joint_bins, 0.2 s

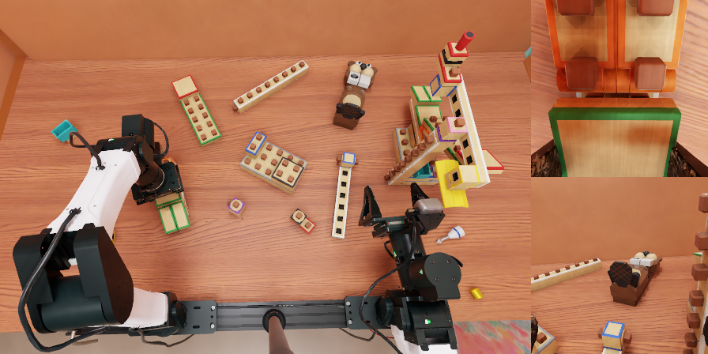R joints 2 1 1 -3 -4 6, 242 -233 189, 100 8 -4, 8 -99 -10, 96. L joints 6 97 63 -55 0 -11, 294 279 64, 3 1 -100, 29 -96 0, 63. Camera 60 34 796, 34 -1 -94, -3 -100 0

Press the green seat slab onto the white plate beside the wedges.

128 128 128 128 128 128 254 128 131 128 129 128 128 59
